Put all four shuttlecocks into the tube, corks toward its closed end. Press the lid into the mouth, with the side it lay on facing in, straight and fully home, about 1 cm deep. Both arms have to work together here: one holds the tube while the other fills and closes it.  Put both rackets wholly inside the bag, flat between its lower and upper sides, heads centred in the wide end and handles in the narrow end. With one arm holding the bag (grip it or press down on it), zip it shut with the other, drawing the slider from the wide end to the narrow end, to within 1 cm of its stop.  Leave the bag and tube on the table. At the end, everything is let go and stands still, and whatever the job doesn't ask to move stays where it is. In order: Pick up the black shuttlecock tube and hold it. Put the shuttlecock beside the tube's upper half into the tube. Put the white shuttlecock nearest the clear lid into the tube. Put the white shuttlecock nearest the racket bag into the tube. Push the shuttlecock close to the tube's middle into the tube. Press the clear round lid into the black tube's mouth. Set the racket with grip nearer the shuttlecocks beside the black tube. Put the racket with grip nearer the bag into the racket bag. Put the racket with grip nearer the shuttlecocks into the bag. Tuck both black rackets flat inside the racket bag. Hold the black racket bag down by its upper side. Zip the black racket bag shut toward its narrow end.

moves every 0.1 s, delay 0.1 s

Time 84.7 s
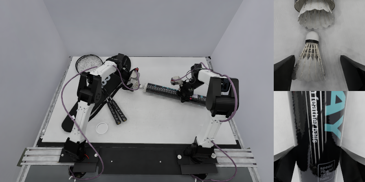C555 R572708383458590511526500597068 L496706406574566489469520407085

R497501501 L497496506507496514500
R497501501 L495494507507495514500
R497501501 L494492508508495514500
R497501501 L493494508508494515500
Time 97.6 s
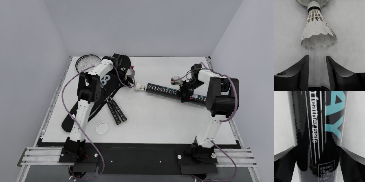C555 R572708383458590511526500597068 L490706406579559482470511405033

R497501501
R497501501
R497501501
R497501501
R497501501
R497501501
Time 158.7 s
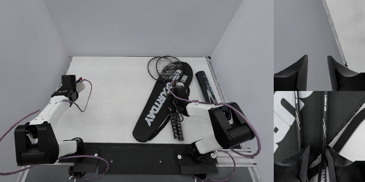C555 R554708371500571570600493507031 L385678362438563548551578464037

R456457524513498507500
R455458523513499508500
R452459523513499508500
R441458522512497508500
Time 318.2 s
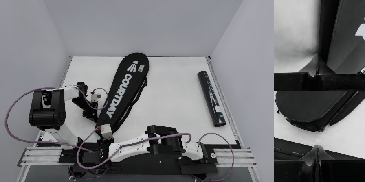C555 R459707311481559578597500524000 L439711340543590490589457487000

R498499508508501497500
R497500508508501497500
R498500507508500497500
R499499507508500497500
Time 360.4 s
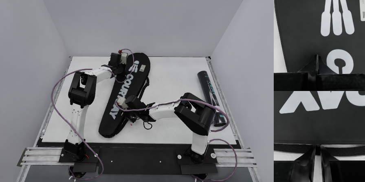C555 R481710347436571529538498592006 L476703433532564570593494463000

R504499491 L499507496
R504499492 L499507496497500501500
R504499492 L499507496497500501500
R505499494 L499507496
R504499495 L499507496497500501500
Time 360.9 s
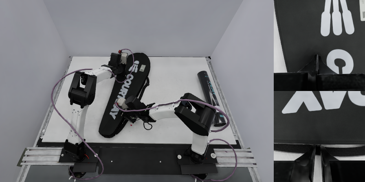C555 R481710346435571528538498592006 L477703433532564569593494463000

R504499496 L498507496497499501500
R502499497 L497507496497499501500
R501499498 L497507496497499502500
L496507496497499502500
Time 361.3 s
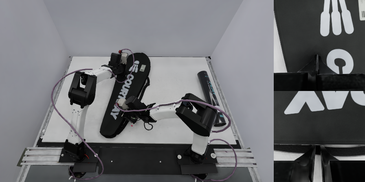C555 R482710345436572527538498593007 L477703433533564569592493462000

L496507497497499502500
L496507497497499502500
L496507497498499502500
L496507497498499502500
L496507497497499502500
L495507497497499502500
L496507497498499502500
L496506497498499502500
R497499498 L495507497497499502500
R496499496 L496507497497499502500
R494499490 L496507497497499502500
R492499485 L496507497498499502500
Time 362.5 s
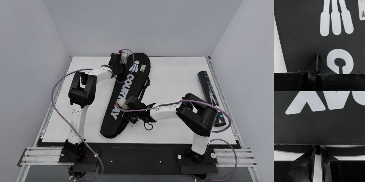C555 R482710344437573527538499593007 L477703432533564569592493462000

R490499481 L496507497498499502500
R490499481 L496507497497499502500
R490499482 L495507497498499502500
R490499482 L495507497498499502500
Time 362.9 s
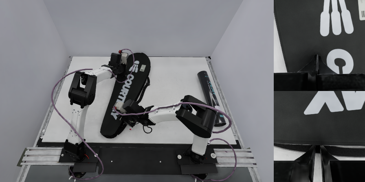C555 R479710338437573525536500593006 L477703432533564569592493462000

R490499482502502501495 L496507497497499502500
R490499482502502501495 L496507497497499502500
R490499482503502501495 L495507497497499502500
R490499483503502501495 L495507497498499502500
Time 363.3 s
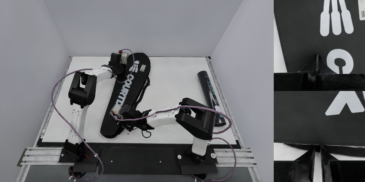C555 R476710331437573524536500593006 L477703432533564569592493462000

R490499483503502501495 L496507497497499502500
R490499484503502501495 L496507497498499502500
R490499485503502501495 L495507497498499502500
R490499485503502501495 L495507497498499502500
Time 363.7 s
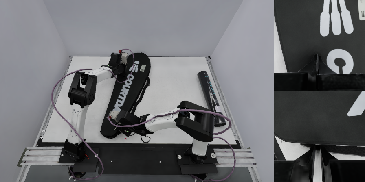C555 R474710325437573524536500593006 L477703432533564569592493462000

R490499487503502501495 L495507497497499502500
R490499488503502501495 L495507497497498502500
R490499490503502501495 L495507497498498502500
R490499492503503501495 L495507497498498502500
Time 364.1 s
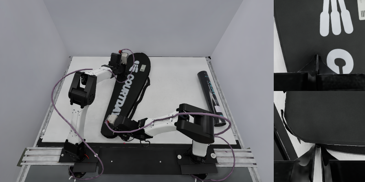C555 R472710320436573524535500594006 L478703432534564569592492462000

R489499493503503501495 L494507497498498503500
R489499494503503501495 L494507497498498503500
R488499496503503501495 L494507497498498503500
R488499497503503501495 L494507497498498503500
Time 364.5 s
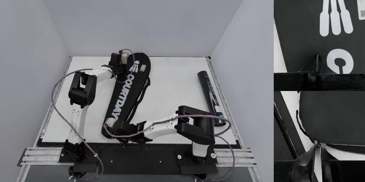C555 R471710316436573524535500594006 L478703432534564569592492462000

R488498500503503502495 L493507497498498503500
R486498497503503502495 L493507497498498503500
R484498495502502503495 L493507498498498503500
R484498494502502503495 L493507498498498503500
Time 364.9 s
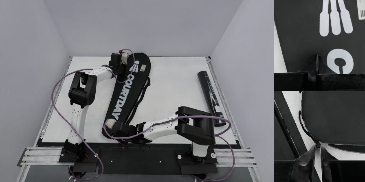C555 R472710315438574526536498593006 L478703432534564569592492462000

R483498493502501503495 L493507498498498503500
R483498492502501504495 L493507498498498503500
R483498492501501504495 L493507498498498503500
R483498492501500504495 L493507498498498503500
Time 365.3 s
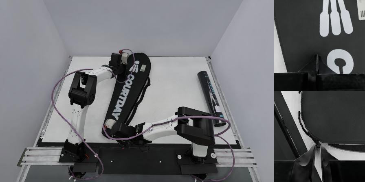C555 R472710315439574527537497593006 L478703432534564569592492462000

R483498493501500504495 L492507498498498503500
R483498493501500504495 L492507498498498503500
R483498493501500504495 L492507498498498503500
R483498493501500504495 L493507498498498503500
R485498494500499504495 L492507498498498503500
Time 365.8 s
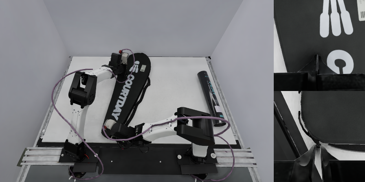C555 R470710314439574528538496592006 L478703432534564569592492462000

R488498495500499504495 L492507497497498503500
R491498496500498503495 L492508497497498503500
R492498497500498503495 L492507497497498503500
R494498497499498503495 L492507497497498503500
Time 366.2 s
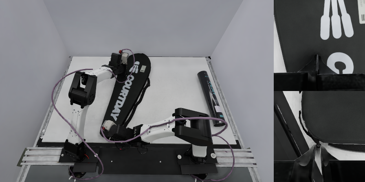C555 R469710314438573529539496592007 L478703432534564569592492462000

R495498498 L492507497497498503500
R496498498 L493507497498498503500
R497498498 L492507497497498503500
R498499498 L492507498498498503500
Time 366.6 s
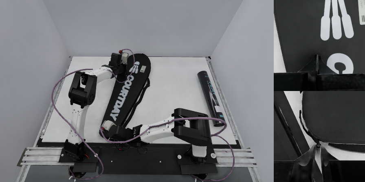C555 R468710313437572529539497592007 L478703432534564569592492462000

R499499499 L493507497498498503500
L493507497498498503500
L492507497497498503500
L492507497497498503500
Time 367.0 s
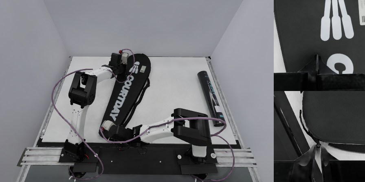C555 R467710313437572528538497592007 L478703432534564569592492462000

L493507497498498503500
L493507497498498503500
L492507497497498503500
R501499500 L492507497497498503500
R501498500 L492507497497498503500
R502498500 L493507497498498503500
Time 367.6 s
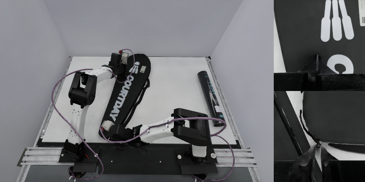C555 R467710313436572527538498593007 L478703432534564569592492462000

R502498500 L492507497497498503500
R502498500500501500525 L492507497497498503500
R502498501500501500525 L492507497498498503500
R502498501501502500521 L492507497498498503500
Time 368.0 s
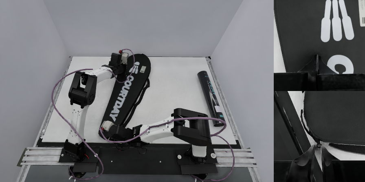C555 R466710311435572524535500594019 L478703432534564569592492462000

R506499511504505499500 L492507497498498503500
R506499512504506499500 L492507497497498503500
R506499511504506499500 L493507497497498503500
R506499511504506498500 L494507497498499502500
R507498510504505498500 L495506498498499502500
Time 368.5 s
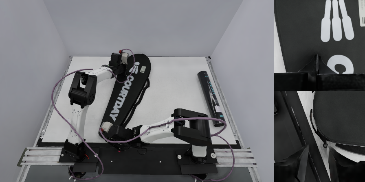C555 R466709310434572522533502594031 L478703432534564569592492462000

R508498509504505498500 L495506498498499502500
R512496507503504497500 L496502497
R516495505503504496500 L496499497
R522490504503504495506 L496490497
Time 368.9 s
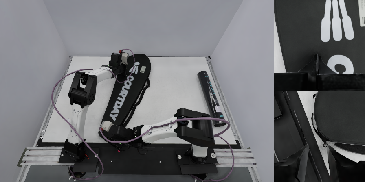C555 R465706310432569523534502594031 L478703432534564569592492462000

R526487502502504494506 L496481497
R531479501502504493525 L494470492498499502514
R535472500502504492521 L491460488499499501513
R538469499502504491536 L485449477501499501540
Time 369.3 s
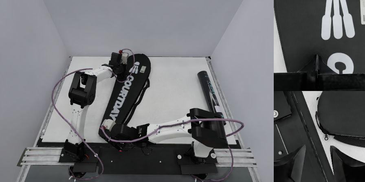C555 R469694308429567523534503594056 L477703430533568566592492462012

R539468499502504490522 L479438469503499500532
R532480502502504489523 L479433472506500499540
R523491505502504490509 L483429485511500497534
R515502508503504490506 L492429506516500495526
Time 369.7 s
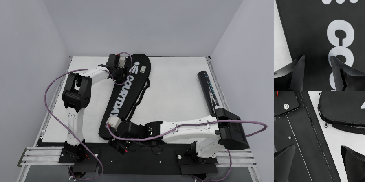C555 R476682305429567523534504594085 L470702415528578556593492465064

R513507508503504490500 L497429512518501494510
R510504508503504492500 L499430514519501494500
R507500508503504494500 L499430513519501494500
R506499509503504495500 L500429516520501494500
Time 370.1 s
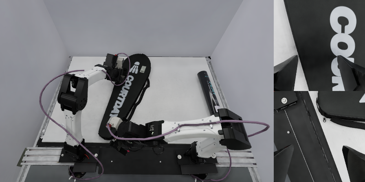C555 R479683305433570523534502594086 L468700411527579555594493465074

R505499509503503496500 L503430521520501493500
R504498509503503496500 L503432521520501494500
R504499509503503496500 L502434519520501494512
R503500509503503496500 L501432518520501494512
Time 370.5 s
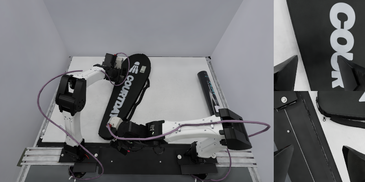C555 R479683305433570523534502594086 L467698410526579555594493465078

R503500509503503496500 L500429517520501493508
R503501508503503497500 L501430520521501493500
R503503507502503497500 L501431519521501493500
R503505505501502497500 L502434519520502494500
